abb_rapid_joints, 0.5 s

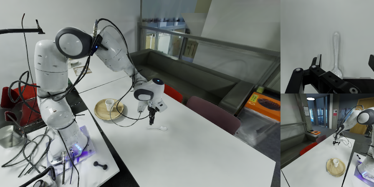R joints 6 19 -25 -130 17 144 9, 494 -171 100, -4 5 -100, 66 75 1, 87. Camera 98 -564 771, 47 63 -61, 81 -59 2
MoveAbsJ [6.1,18.9,-24.9,-130.2,17.4,144.5,8.7], vmax, fine, tool0;
g_MoveTo 87.4;

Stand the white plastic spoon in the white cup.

MoveAbsJ [5.1,21.3,-24.6,-129.4,17.4,148.6,7.1], vmax, fine, tool0;
